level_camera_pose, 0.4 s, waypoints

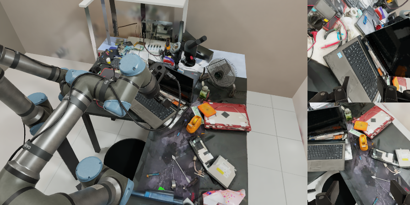R 32 684 641, 35 88 33, 69 0 -73, 88. L -214 899 950, 59 66 47, 71 -70 9, 52. Camera 1112, 0 73 68, 100 0 0
R508671410535588533569500427088 L447725487559566547571430509052

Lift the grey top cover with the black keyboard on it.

L467758468558558557541418540041
